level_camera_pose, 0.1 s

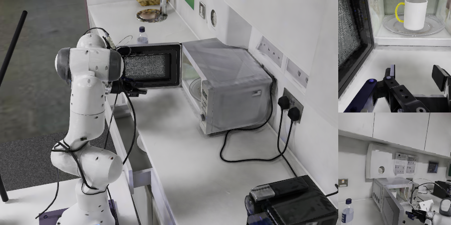R -120 1087 1635, 89 32 33, 34 2 -94, 60. Camera 1201, 0 60 80, 100 0 0
R470772659589532533534502406060

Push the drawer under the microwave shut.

R461771653591531529530500405051
